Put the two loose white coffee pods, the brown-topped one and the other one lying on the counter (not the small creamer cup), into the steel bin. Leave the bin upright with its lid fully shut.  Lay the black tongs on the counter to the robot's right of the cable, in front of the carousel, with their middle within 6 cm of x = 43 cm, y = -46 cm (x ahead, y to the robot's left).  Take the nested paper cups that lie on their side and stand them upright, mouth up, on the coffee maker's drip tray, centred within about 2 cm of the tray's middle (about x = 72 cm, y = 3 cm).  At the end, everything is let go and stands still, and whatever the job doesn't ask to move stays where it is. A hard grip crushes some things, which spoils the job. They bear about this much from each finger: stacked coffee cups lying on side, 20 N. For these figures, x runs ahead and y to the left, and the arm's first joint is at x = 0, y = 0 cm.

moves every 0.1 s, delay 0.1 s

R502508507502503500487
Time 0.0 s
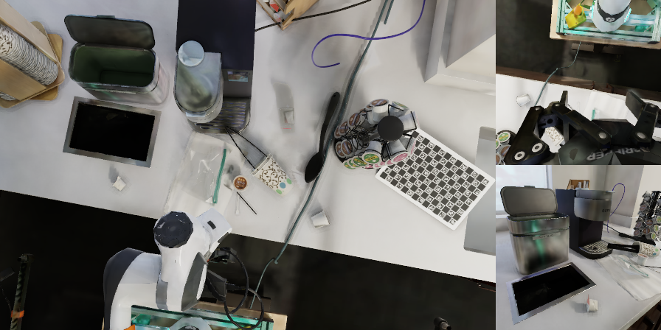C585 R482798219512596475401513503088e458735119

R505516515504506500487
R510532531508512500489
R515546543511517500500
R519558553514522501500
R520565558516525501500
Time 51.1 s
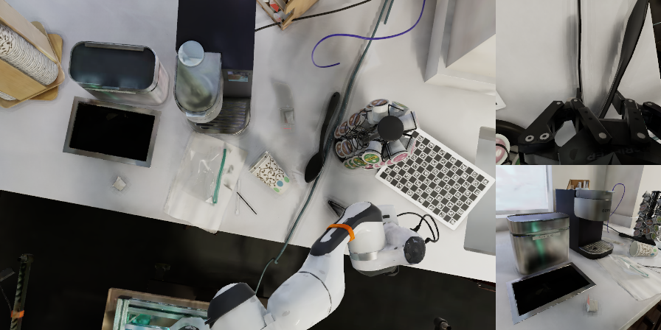C585 R590878239480597516435499424050e508756185

R503504505502501501520
R502502503501501501520
R500500502501500501514
R499498501501500500506
R499497500
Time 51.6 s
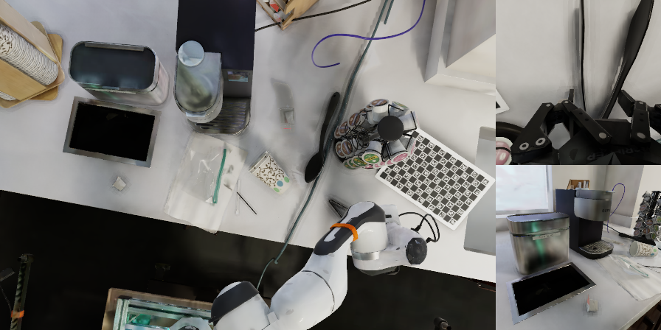C585 R591879240479596518435500424070e509757185

R498497499
R498498499
R498498499
R498498499
R498498499
R498498499
R498498499
R498498499
R498499499
R497499498
R497500498
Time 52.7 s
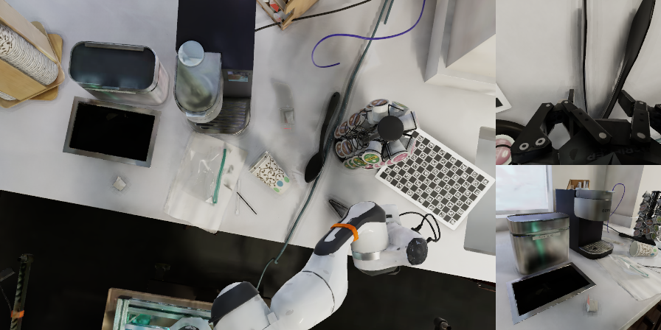C585 R591879241480596518435501424071e509757185

R498500498
hold
hold
hold
hold
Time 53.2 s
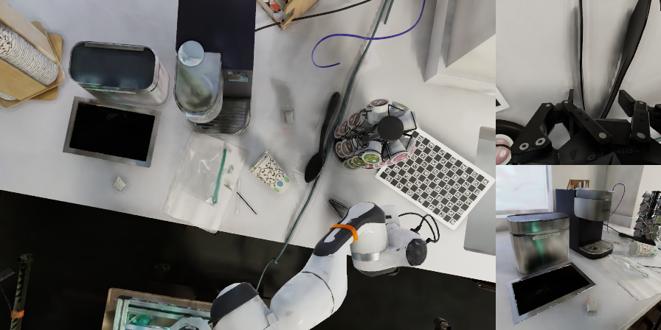C585 R591879240479596518435500424071e508756184

R500490500
R500479500
R494459502499500500518
R487444502499500501518
R470432506497500501515
R455426509496501500506
R437439519493502497500
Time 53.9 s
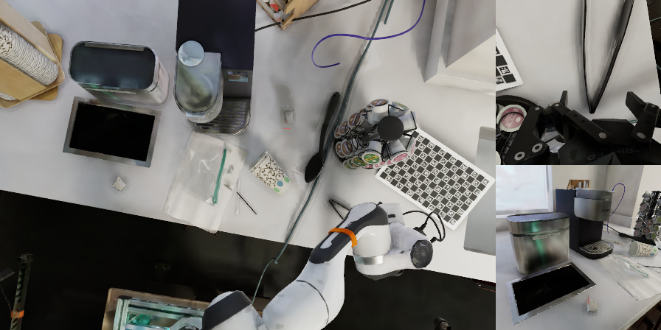C585 R587860244480596520436503424088e501749180

R424454525491502494500
R416477532488502491500
R416494536486503488500
R420504539486504485500
R424508540486504484500
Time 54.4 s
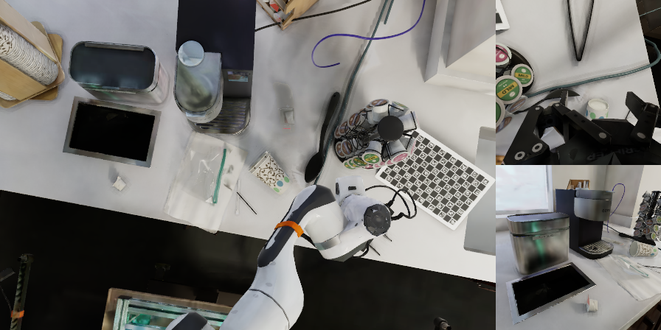C585 R556848258489599508436499423088e486739175

R430509539488504484500
R436509538489504484500
R452514531491504486500
R466520525493504489500
R484530517496504492500
